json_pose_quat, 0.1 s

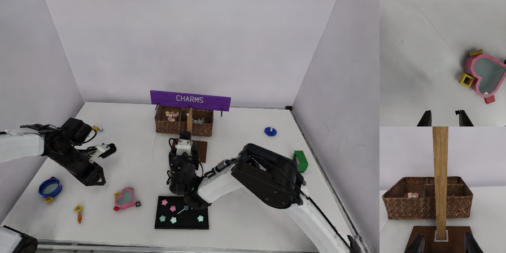R 382 -5 118, 99 -12 0, -12 -99 0, 40. L 245 283 81, 14 -29 -95, -60 -78 15, 28. Camera -163 -11 691, 75 0 -67, 2 -100 2
{"right": {"position": [0.382, -0.005, 0.118], "rotation": [0.042, 0.708, -0.040, 0.704], "gripper": 0.040}, "left": {"position": [0.245, 0.283, 0.081], "rotation": [0.117, 0.938, -0.306, 0.114], "gripper": 0.028}}

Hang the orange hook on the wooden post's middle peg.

{"right": {"position": [0.382, -0.005, 0.117]}, "left": {"position": [0.214, 0.315, 0.077], "rotation": [0.058, 0.966, -0.247, 0.054], "gripper": 0.027}}
